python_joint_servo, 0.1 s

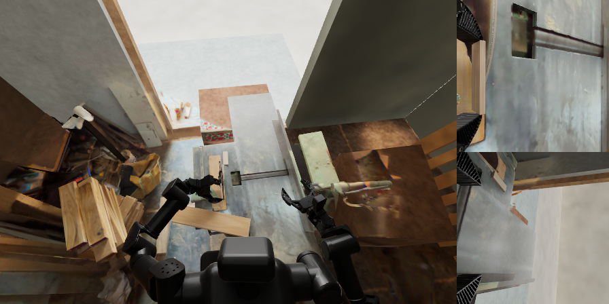R joints 43 -30 -35 -149 -44 30 11, 398 -290 221, 91 33 -26, 34 -94 0, 105. L joints -35 43 -47 -100 13 30 -59, 442 70 31, 2 -71 -71, -100 -3 1, 90. Camera 65 43 1181, 49 -3 -87, -8 -100 -1
right.servo_j([0.755, -0.519, -0.618, -2.597, -0.776, 0.529, 0.188])
right.gripper.move(0.105)
left.servo_j([-0.613, 0.754, -0.812, -1.744, 0.226, 0.516, -1.034])
left.gripper.move(0.090)

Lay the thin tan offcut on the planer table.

left.servo_j([-0.652, 0.791, -0.771, -1.847, 0.267, 0.618, -1.064])
left.gripper.move(0.049)
